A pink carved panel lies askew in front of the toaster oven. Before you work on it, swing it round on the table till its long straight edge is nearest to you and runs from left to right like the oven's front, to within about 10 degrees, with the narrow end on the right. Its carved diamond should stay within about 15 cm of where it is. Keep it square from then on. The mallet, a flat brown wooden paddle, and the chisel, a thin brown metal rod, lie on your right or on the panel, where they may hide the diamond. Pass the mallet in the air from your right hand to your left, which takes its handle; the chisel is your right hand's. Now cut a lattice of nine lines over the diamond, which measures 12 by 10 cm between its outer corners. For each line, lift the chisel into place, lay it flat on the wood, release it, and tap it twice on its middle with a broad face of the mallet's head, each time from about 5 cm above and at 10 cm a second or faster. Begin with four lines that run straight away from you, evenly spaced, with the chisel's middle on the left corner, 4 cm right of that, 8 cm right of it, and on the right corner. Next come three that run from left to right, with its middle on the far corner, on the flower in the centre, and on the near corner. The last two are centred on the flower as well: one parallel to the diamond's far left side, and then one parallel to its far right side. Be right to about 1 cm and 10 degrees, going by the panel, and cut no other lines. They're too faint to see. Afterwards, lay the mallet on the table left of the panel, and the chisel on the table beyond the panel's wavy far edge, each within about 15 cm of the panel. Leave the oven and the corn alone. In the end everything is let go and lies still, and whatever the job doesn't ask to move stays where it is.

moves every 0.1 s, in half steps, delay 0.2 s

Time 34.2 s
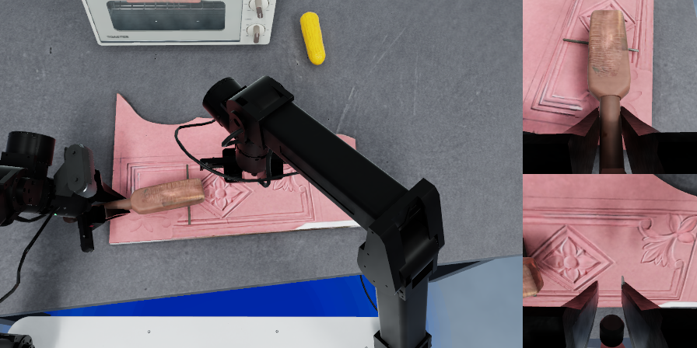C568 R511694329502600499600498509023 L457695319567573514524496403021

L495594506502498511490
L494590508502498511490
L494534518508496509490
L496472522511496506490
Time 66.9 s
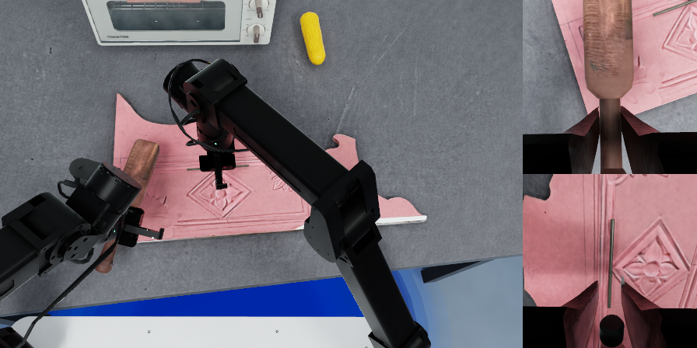C568 R495701341501600500511500401023 L457694311509593536597500476021

R503506500 L499506492
R504508498 L499506492
R503506500 L500504493
L498502496
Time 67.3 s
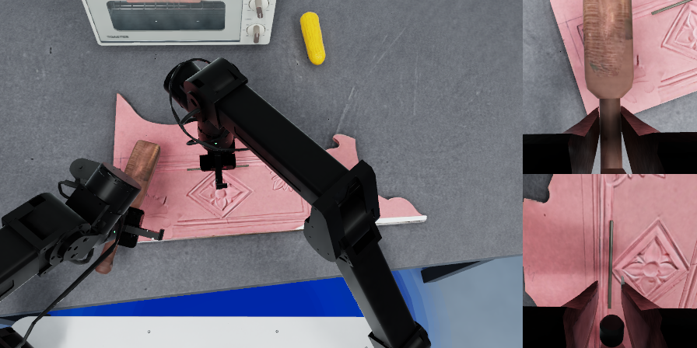C568 R495701341502600500510500400023 L457695310509593535597500476021

L500502497
hold
hold
hold
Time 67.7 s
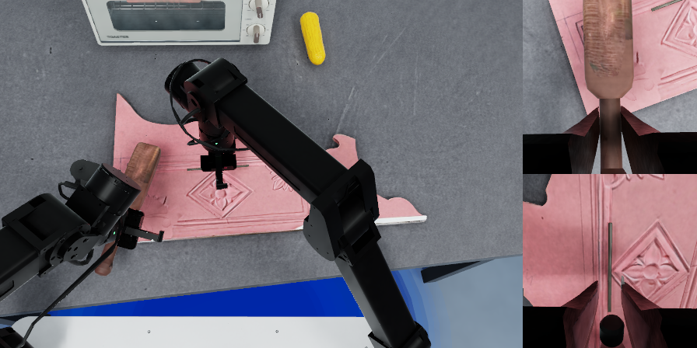C568 R495701341502600499509499400023 L457695310509594534597500475021

R498522499499498502500 L500500493
R498544499 L501500488
R497542500500496503490 L502500477
R494526505503496502490 L504500468
R495510504503496502480 L503500460
R496502502502498501486 L501500458
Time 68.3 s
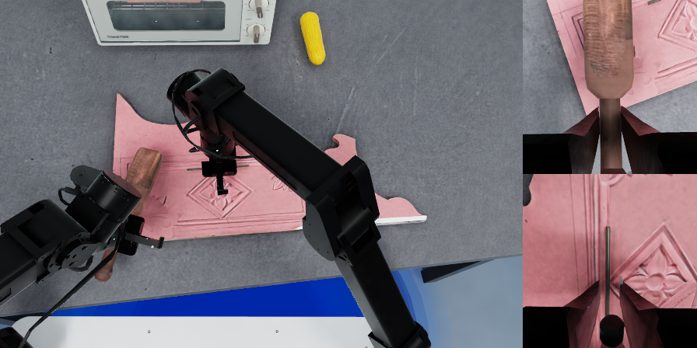C568 R495708341502600498510498401015 L458695305510594534597499474021

R500494497 L500500463
R500486497 L498498469
R500472480 L498498483
R502462464 L496498492
